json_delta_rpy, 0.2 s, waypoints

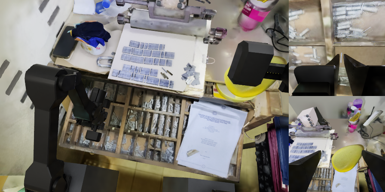R 283 -233 342, 80 -1 -60, -2 -100 -1, 86. L 269 199 -222, 12 0 -99, 99 -10 12, 9. Camera 60 -24 614, 40 5 -92, 12 -99 0

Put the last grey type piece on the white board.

{"right": {"position": {"x": 0.5, "y": -0.7, "z": 0.3}, "rotation": {"roll": 0.0, "pitch": 0.2, "yaw": -0.2}}, "left": {"position": {"x": 0.3, "y": 0.1, "z": -0.7}, "rotation": {"roll": 0.0, "pitch": -0.1, "yaw": -0.2}, "grip": 0.00}}
